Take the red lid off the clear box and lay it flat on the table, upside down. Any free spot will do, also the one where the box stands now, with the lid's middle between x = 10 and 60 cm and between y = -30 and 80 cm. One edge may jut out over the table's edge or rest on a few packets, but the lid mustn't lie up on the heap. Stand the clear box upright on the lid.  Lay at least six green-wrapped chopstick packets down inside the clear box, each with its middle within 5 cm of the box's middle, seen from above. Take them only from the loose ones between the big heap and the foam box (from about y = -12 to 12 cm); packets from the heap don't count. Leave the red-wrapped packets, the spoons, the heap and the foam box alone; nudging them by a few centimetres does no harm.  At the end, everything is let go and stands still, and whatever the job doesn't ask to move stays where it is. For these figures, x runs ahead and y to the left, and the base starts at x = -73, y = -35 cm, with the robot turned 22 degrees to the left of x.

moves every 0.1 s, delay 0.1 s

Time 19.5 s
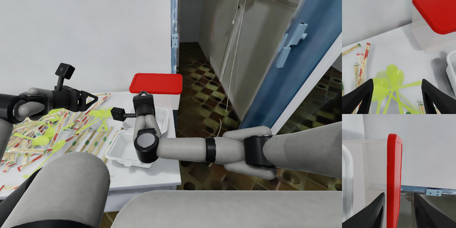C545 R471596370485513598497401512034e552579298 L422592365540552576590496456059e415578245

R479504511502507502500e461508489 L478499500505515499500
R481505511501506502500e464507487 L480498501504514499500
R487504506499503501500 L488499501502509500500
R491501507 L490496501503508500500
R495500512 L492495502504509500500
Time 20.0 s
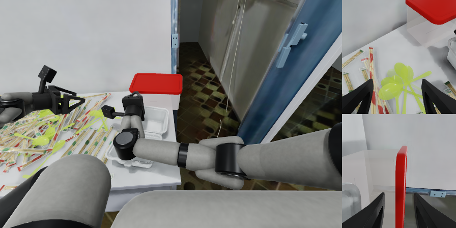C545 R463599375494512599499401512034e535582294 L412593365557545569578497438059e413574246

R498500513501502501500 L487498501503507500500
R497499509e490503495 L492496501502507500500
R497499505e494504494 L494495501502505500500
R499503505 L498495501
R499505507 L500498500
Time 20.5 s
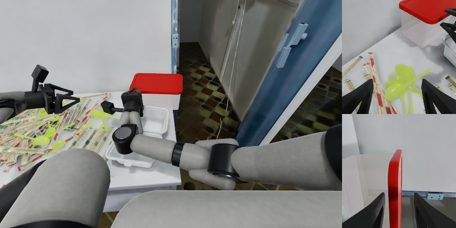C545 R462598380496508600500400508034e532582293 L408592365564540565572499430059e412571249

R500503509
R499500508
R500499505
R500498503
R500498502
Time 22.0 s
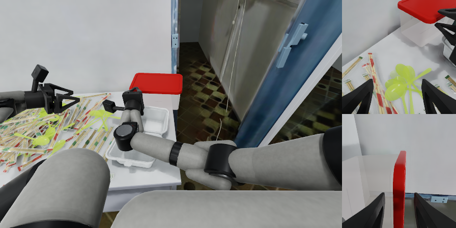C545 R462600383496510599500400510034e530582293 L408592365565541565571500429059e412571249

hold
R500499501500500500466 L500499500500500500481
R500499500500500500466 L500498500500500500481
R500499500500500500481 L500498500500500500490
R500499500500500499489
R500499500500500499489
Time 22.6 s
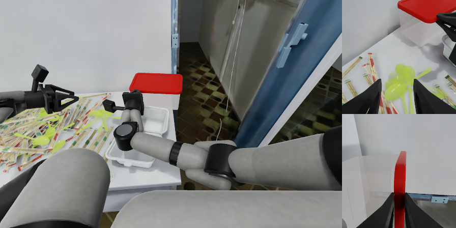C545 R462600383496510599500400510012e530582293 L408592365565541565571500429039e412571249

R500499500500500500489
R500485497504500500490
R501471496508500500490
R515474493507497503490
R528483490505493505490
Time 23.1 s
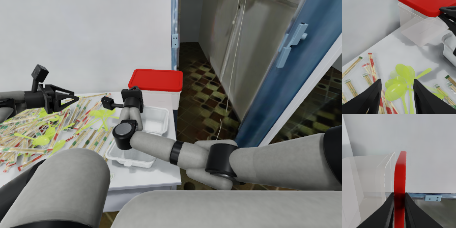C545 R462593382494505600503400505012e533583293 L408592365565541565571500429039e412571249

R539497490503491504490
R526508494500495500490
R524502494501495503490
R526491492502492509490e538514484
R531491491502493509490e540515480
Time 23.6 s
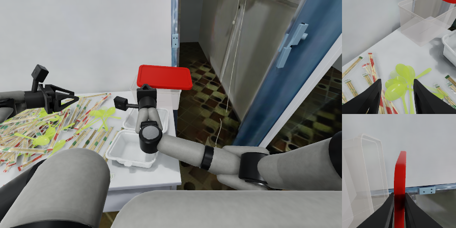C545 R474587377481499598513401501012e553589291 L408592365565541565571500429039e411571250

R538500493500495508490 L506498501499501502500
R535498490501492510490 L511497503499503503500
R531495493501494509490 L511497503499503503500
R532498494500494509490 L510498503499503503500
R533495493499492511490e528510469 L512499503499503503500
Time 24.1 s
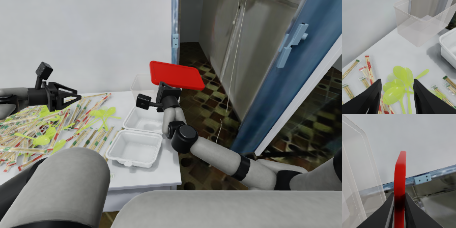C545 R489584374469494595529404503012e572594281 L412591366566543562568502427039e411570250

R529496494500495509490e520511470 L510498503499502503500
R528504493497494509490 L510497503499502503500
R529501491496492512490 L513498503499503503500
R528496496498496509490 L510498503500502503500
R527497496498495509490e511504476 L509498503500502503500
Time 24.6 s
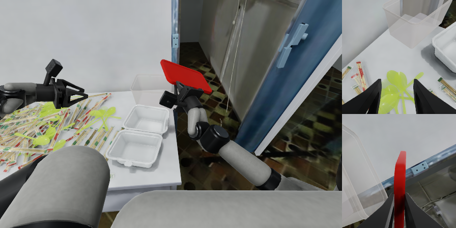C545 R505582372460490591546412511012e583598268 L418590367568547557563503422039e410567252

R531494495497492514490e511506472 L511498504499503504500
R526500497496495510490 L509498504499502503500
R522506496494495509490 L509496504500502503500
R527500496494492513490 L512497504500503504500
R524497499497496509490 L509498503499502503500
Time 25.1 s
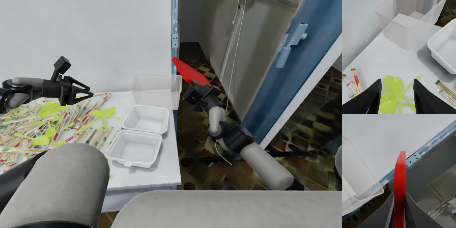C545 R518579370453485587561424520012e589599259 L423589368568551552558505419039e409565254

R522502499495495509490e505500487 L509496504500502503500
R527498498493493514490e506499485 L512496505500503504500
R524500501495497508490 L509498504500502503500
R517502499494495509490 L509495504500502503500
R525499501493493514490 L512496505500502504500
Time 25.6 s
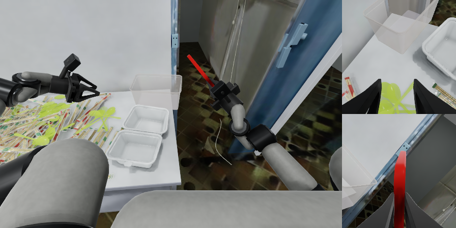C545 R531578371448483584571437531012e594598253 L429588369569555547553507415039e408561256

R536500505492495515490 L515496505499503504500
R533505504490494515490 L515495505500504505500
R530505504489494515490 L514495505500504505500
R531505506490495515490 L515494506500504504500
R529504507490496515490 L515494506500504504500
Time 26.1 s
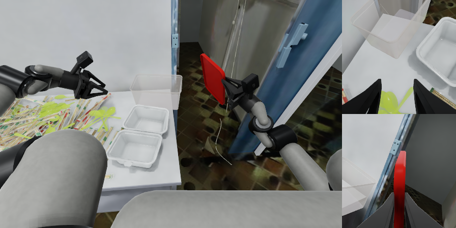C545 R546577372444481580580464547012e597597250 L437588371569560540545508411039e408556260

R529506508489496515490e508493500 L516493506500504504500
R526507508489496515490e508493501 L517494506500504504500
R527509509488497514490 L518494506500504504500
R524509509488498515490 L518495505500505503500
R523509510488498515490 L518494505500505503500
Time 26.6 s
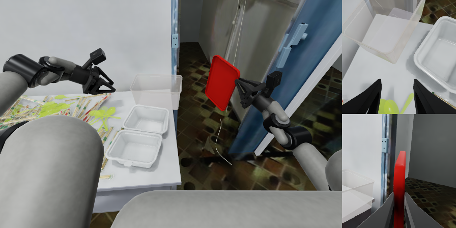C545 R560580376444480580582496557012e599595249 L444587373566567535538511408039e409553265

R521511510488498515490 L518496504500504503500
R522508511489498515490 L518496504500504503500
R519508510489499515490 L520497504499505503500
R518510510489500515490 L520497505499505503500
R515510510489500516490 L519495506500505503500
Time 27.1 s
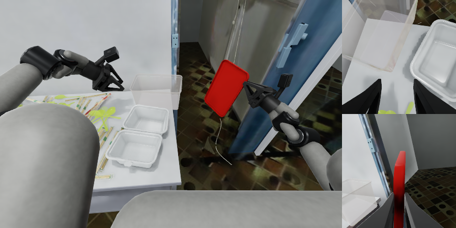C545 R571586380447482583577529556012e599595251 L453587375564572528529511405039e411552271

R515512510489500516490 L517496506500504503500
R513511509489500516490 L518498505499504503500
R511512508489500516490 L518499504499505503500
R510513508489501516490 L518499505499505503500
R510515509489502516490 L518499505500505503500
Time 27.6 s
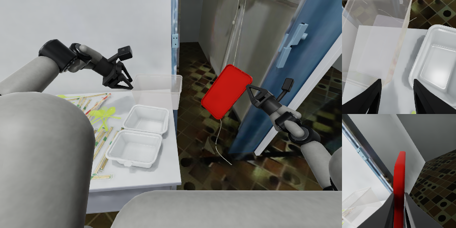C545 R577593384451484585565559549012e597596254 L461587377561577521520512403039e414553277

R508516508489503516490 L519500505500505503500
R504516507489503516490 L519500505499504503500
R501518506489503517490 L519501505499504503500
R500519506489503517490 L519500505499505503500
R498519505490502517490 L519501505499505503500
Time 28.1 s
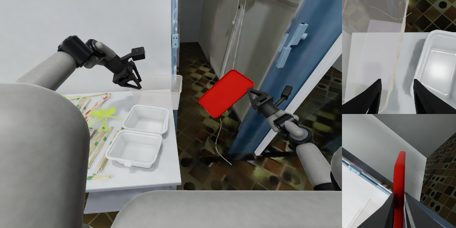C545 R582601387460486591548581533012e593598256 L469588379556581515511511401039e418553283

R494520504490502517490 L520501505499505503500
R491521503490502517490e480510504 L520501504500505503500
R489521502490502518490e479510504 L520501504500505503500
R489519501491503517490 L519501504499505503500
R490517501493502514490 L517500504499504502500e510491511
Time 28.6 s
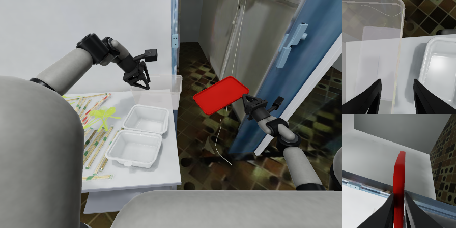C545 R580609389469489594523596519012e585603258 L477590380552585509502510400039e423552289

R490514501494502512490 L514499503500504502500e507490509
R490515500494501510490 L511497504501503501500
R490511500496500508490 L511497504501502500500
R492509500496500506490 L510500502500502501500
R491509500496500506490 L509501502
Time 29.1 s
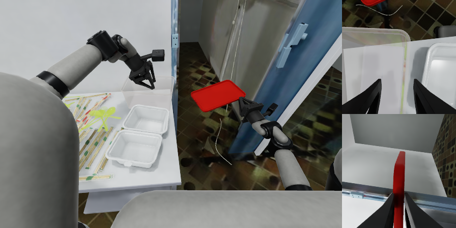C545 R578614390474490596508599512012e580605258 L481591382549587506497508400039e426550292

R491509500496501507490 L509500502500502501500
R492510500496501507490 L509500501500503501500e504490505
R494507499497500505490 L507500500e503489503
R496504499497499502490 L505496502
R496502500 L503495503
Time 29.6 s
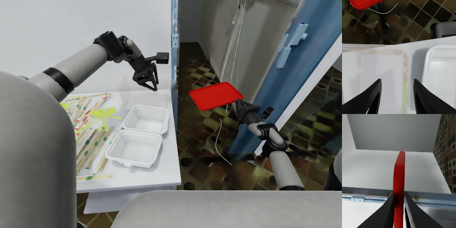C545 R576617390476491597500600509012e577606258 L483592381547588503494506400039e428548294

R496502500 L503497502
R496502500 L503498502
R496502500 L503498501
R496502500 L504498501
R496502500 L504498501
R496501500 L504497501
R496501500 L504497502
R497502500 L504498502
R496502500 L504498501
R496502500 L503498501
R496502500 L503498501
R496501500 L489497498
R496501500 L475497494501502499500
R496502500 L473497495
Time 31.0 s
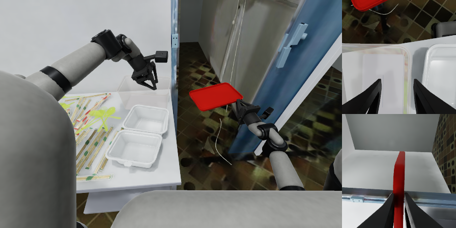C545 R576617390476492597500600508012e577606258 L481591381547588504492508401039e427547293

R496502500 L480512495
R496501500 L487521495499502499500
R496501500 L490521497
R496502500 L493518500e499500498
R496502499 L498514502e501499500
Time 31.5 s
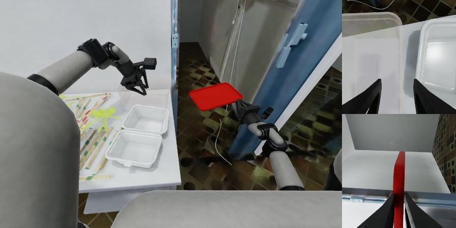C545 R576617390476492597500600508012e577606258 L472597379547588502490507401039e423548290

R496502499 L502511502
R496502500 L503508502
R496501500 L503507502
R497502500 L504508502
R497502500 L504509502
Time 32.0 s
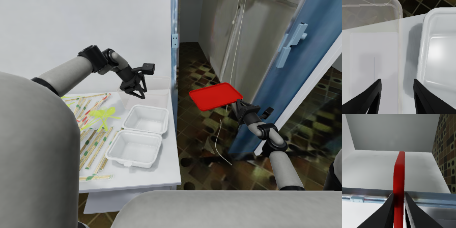C545 R576617390476492597500600508012e577606258 L471602379547588502491507401039e424549290

R496501500 L505509502
R496501500 L504508501
R496502500 L504505501
R496502500 L504503501
R496502500 L504502502
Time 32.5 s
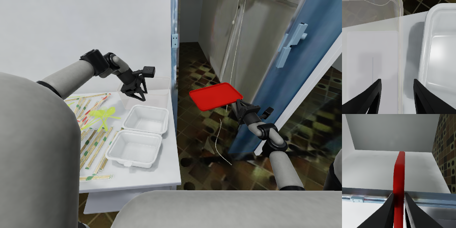C545 R576617390476492597500600508012e577606258 L471605380547588502491507401039e424550290

R496502500 L504501501
R497501500 L504501501
R497501500 L504501501
R497501499 L504501501
R497501499 L504501501
R497501500 L504501501
R497501500 L503501500
R497501500
R497501500
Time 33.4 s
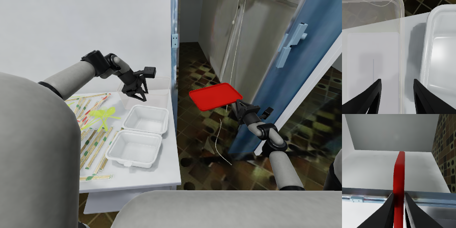C545 R576617390476492597500600508012e577606258 L471605380547588503491508401039e424551290

R497500500
R497501500
R497500500 L501499500501500500461
R497501500 L500499500500500500461
R497501500 L500499499500500500476
R497501500 L499498500
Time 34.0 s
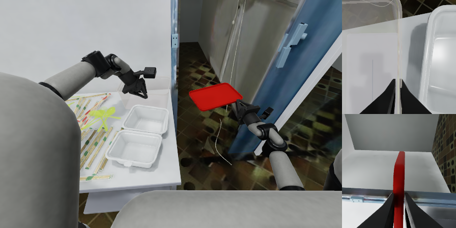C545 R576617390476492597500600508012e577606258 L472606380547588503491509401004e424550290

R497501499
R497501499
R498501500
R498500500 L499488500
R498500500 L499477499
R497500500 L510476502500493500498
R498500500 L519477505500486500498
R497500500 L526481506501485500498
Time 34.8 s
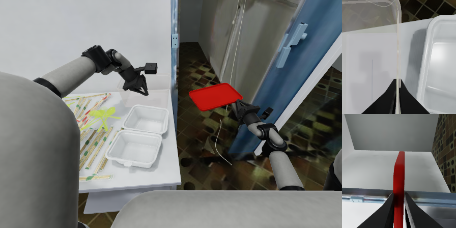C545 R576618390476493597499600508012e577606258 L474601380547588506498508400003e424549290

R498500500 L527483505500485499498
R498500500 L527482506500487499498
R498500499 L524484505501489499498
R498501499 L520486504501491499498
L512491501500495499498
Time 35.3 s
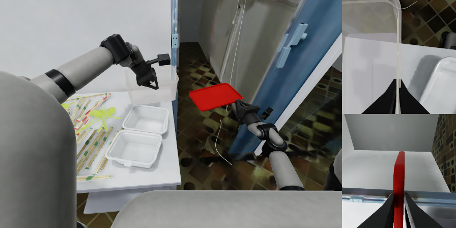C545 R576618390476493597499600507012e577606258 L484595383543588517522508403003e427548293

L511491501500496499498
R498499500 L509491502500495500498
R498499500 L512491501500496499498
L512491501501496499498
L510492501500496499498
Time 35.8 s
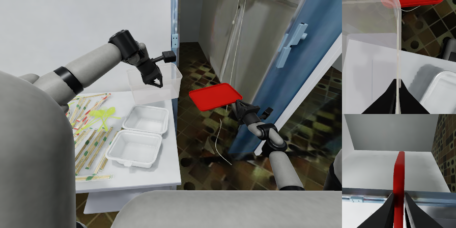C545 R576618390476493597499600507012e577606258 L488593383542588521530508405003e430548296

L510492501500496499498
L509491502500496499498
L506493501
L504493500
L502495500
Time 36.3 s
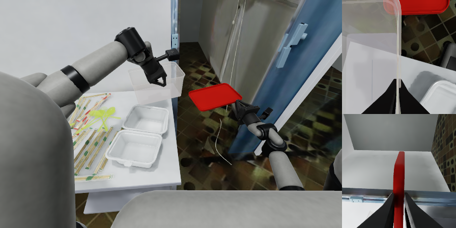C545 R576618390476493597499600507012e577606258 L491592384541588523535508406003e432549297

L502495500
L501495500
L501495500
L502495500
L502495500
L501495500
L502495500
L502495500
L502495500
L502495500
R501497500e503498499 L502495500
R501495499501501500490e509496497 L502495500
R502495499e512495497 L501496500
R503494499e507496498 L500497501
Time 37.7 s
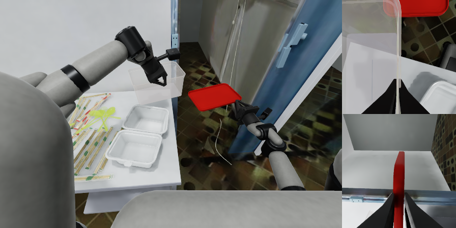C545 R575618389476493597498600506012e579605258 L492592384541588523535508407003e432549297

R503495500 L500497501
R502494501 L500498501
R502495501 L499498501
R502496500 L499498501
R502496500 L499498500
R502495501 L499498500
R502495501 L498498501
R502496501 L499498501
R502496500 L498498501
R502496500 L499498500
R502496500 L499498500
R502495501 L498499501
R502495501 L498499501
R502496501 L499498501
R502496500 L499498500
R487497500 L499498500
R472497500 L498498501
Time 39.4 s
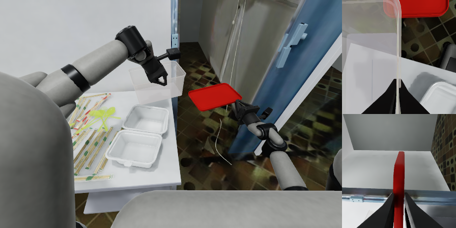C545 R575617389476493597499600507012e580605257 L492592384541588523535508407003e432549297

R460500499 L498498501
R476501499 L499498501
R480500500 L499498500
R472500500 L499499500
R463499500 L498499501
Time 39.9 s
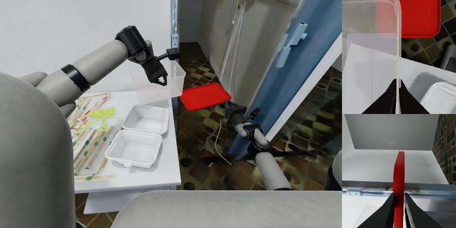C545 R561617389476492597499600508012e575607257 L492592384541588523535508407003e432549297

R475500499 L498499501
R481499500 L499498501
R473499501 L499498500
R462499500
R475499500 L498498501
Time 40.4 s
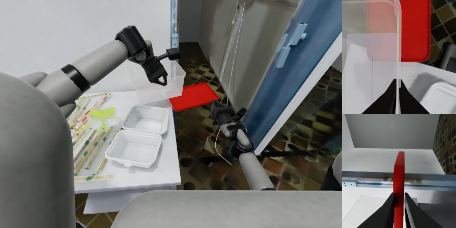C545 R545617389476492597498600508012e568609257 L492592384541588523535508407003e432549297

R480500500 L499499501
R474501500 L499499501
R462502500 L499498500
R475501500 L499498500
R481500501 L498499501
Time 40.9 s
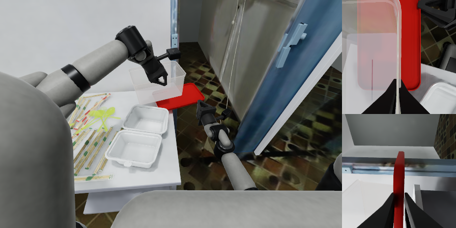C545 R529618389475492596498600508012e561610258 L492592384541588523535508407003e432549297

R473500500 L498499501
R465500500 L498499500
R474499500 L499498500
R485502501 L498498501
R485503501 L498499501
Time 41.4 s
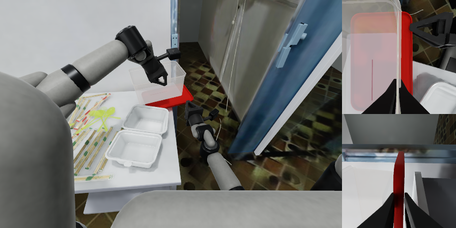C545 R518619389476493597498600507012e555610260 L492592384541588523535508407003e432549297

R481502500 L498499501
R485499501 L498498500
R490499501 L499498500
R491499501 L498499501
R492498501 L498499501
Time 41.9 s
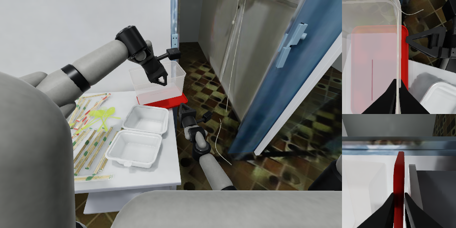C545 R511622388476494597498600505012e551609261 L492592384541588523535508407003e432549297

R494498501 L498498501
R497499501 L499498500
R499502501 L498498500
R500504500 L498499501
L498499501
